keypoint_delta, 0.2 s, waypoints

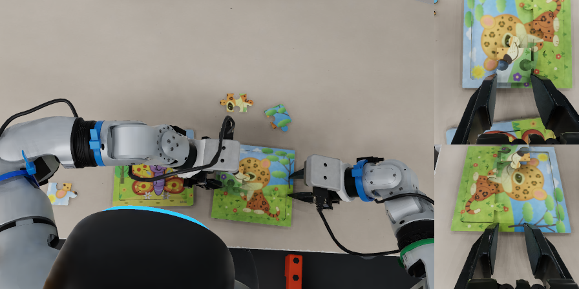R 141 658 136, -74 67 8, 10 0 99, 30. L 8 644 157, 57 82 -5, -10 0 -99, 38. Camera 672, 0 95 31, 100 0 0

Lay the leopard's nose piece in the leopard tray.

R501506496501502491503505500 L501505495500500500500502491
